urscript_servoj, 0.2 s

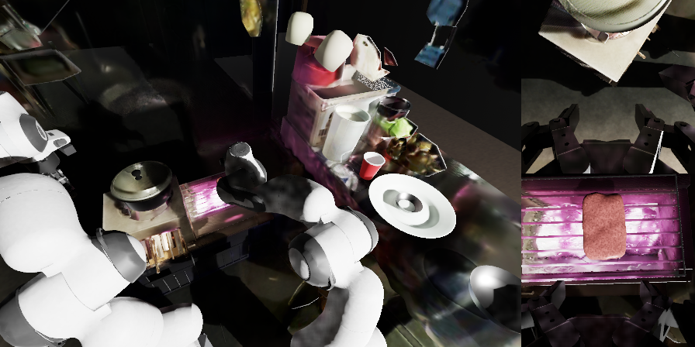R joints 10 15 24 -107 -11 139 -33, 588 120 294, 30 16 -94, 47 -88 0, 85. L joints 19 -9 26 -95 4 87 29, 338 626 511, 0 0 -100, -49 -87 0, 64. Camera -129 -28 1114, 71 3 -71, 6 -100 3
servoj([0.1718, 0.2592, 0.4256, -1.8619, -0.1983, 2.4314, -0.5809]) # right
rq_move(0) # right
servoj([0.3316, -0.1569, 0.4492, -1.6639, 0.0701, 1.5221, 0.5135]) # left
rq_move(63) # left

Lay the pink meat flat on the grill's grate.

servoj([0.1700, 0.2479, 0.4280, -1.8694, -0.1962, 2.4383, -0.5804]) # right
